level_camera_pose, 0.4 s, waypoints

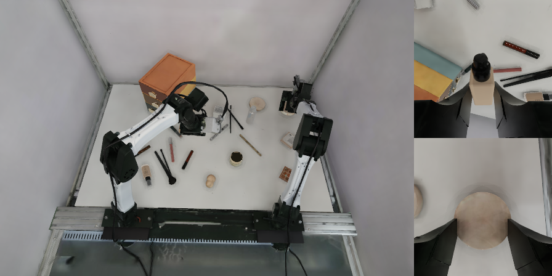R 443 942 758, 10 69 71, 99 1 -15, 73. L -63 814 532, 22 94 24, -10 27 -96, 32. Camera 989, 1 86 52, 100 -1 0
R611735440510569571599501485073 L484703383522594524490527404032

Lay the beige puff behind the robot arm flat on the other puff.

R600727443492568572599499512068 L482691394535584541514538409000
